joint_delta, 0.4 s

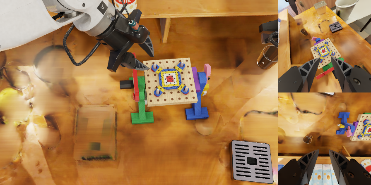R joints 70 -67 -92 -102 -24 -42 0, 464 -300 277, 29 3 -96, -5 100 2, 30. L joints -31 -54 34 -92 -59 3 -56, 422 8 257, -7 -58 -81, -89 40 -21, 41. Camera 94 39 784, 42 -1 -91, -4 -100 0

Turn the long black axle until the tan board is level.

R500500500500500500500501 L565624508504445397495499
